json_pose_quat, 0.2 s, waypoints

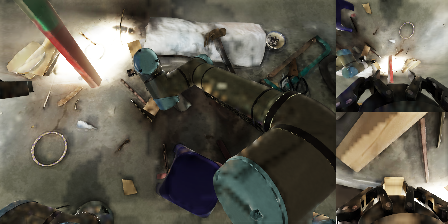R 611 174 14, 40 14 -91, -33 94 0, 59. L 369 408 403, 45 0 -89, 1 100 1, 88. Camera 206 77 770, 27 -1 -96, -2 -100 0
{"right": {"position": [0.611, 0.174, 0.014], "rotation": [0.212, -0.163, 0.963, 0.038], "gripper": 0.059}, "left": {"position": [0.369, 0.408, 0.403], "rotation": [0.230, 0.007, 0.973, 0.004], "gripper": 0.088}}

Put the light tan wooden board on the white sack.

{"right": {"rotation": [0.211, -0.163, 0.963, 0.038], "gripper": 0.019}}
